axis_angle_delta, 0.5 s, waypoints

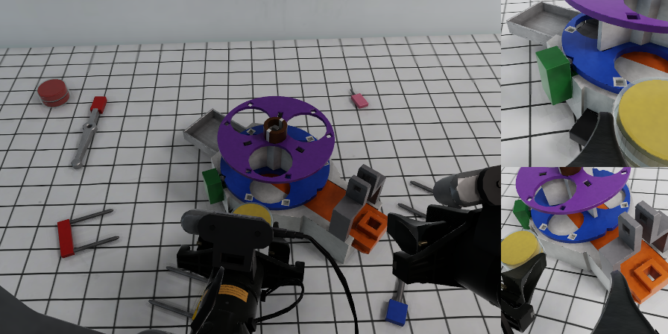R 260 -110 195, 76 36 -53, 31 -93 -19, 42. L 321 55 88, 91 -17 -38, -18 -98 0, 56. Camera 17 48 581, 64 1 -77, -1 -100 -2

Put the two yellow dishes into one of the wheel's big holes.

right position: 0.0 0.0 0.0; rotation: -0.55 -0.26 0.80 0.1
left position: 0.7 -1.2 -0.2; rotation: 0.32 0.00 -0.95 1.6; gripper: 1.5
